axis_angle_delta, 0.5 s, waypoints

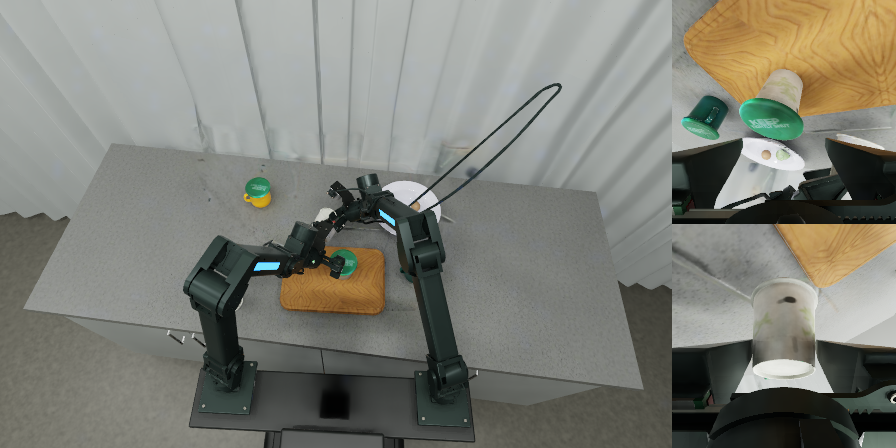R 483 47 101, 8 77 -63, -80 43 42, 58. L 336 32 130, 38 -49 -78, 52 81 -26, 85. Camera -150 -9 1169, 50 3 -87, 5 -100 0

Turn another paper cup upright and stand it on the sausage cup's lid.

right position: -1.1 -3.8 4.6; rotation: 0.52 0.59 -0.62 37.0; gripper: 5.6
left position: 5.2 1.6 3.0; rotation: -0.78 0.50 0.39 37.6; gripper: 8.6
